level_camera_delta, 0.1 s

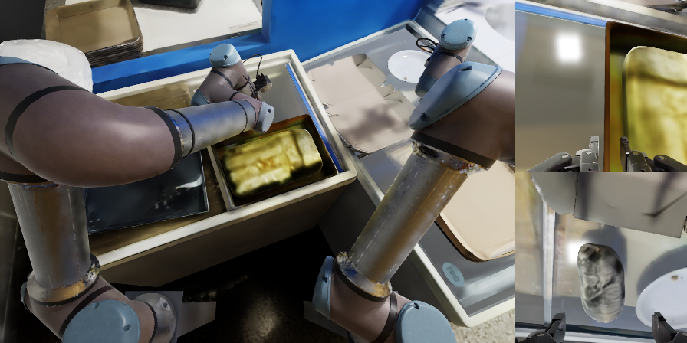R 692 607 716, 54 77 34, -53 0 84, 88. L 14 689 581, 34 94 4, 34 -8 -94, 26. Camera 753, 0 88 48, 100 0 0

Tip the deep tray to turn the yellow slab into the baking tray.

R500500500500500500499 L499515499500500500499
